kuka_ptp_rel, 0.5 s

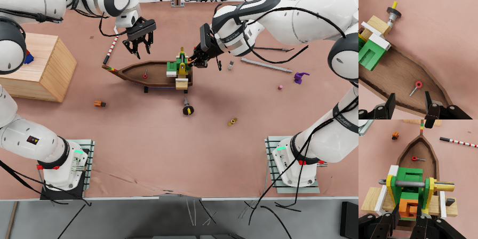R joints 44 12 -2 -129 82 148 -119, 412 -58 170, 1 71 -71, 100 -1 0, 29. L joints -21 14 -13 -112 -14 116 119, 429 162 214, -28 -14 -95, -55 83 4, 50. Camera -225 8 1027, 37 -1 -93, -2 -100 0

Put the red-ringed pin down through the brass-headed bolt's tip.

R: GRIP(0.4)
L: PTP_REL {A1 -1.76, A2 -2.78, A3 -1.64, A4 -8.79, A5 7.48, A6 11.15, A7 11.49}
L: GRIP(50.0)
